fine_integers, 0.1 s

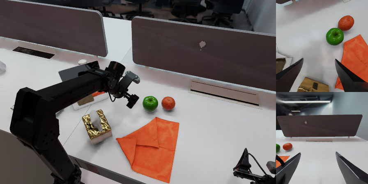R 246 -296 180, 100 2 3, 2 -100 1, 88. L 399 218 123, 48 -23 -85, -45 -89 -1, 87. Camera -72 19 697, 66 21 -73, 30 -95 0
24567,-29580,17976,-21854,-279,-22437,8780,39941,21781,12285,28359,-6739,8160,8695

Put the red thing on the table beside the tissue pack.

24566,-29570,17997,-21842,-283,-22442,8780,42079,18516,12677,27695,-8615,8040,8742
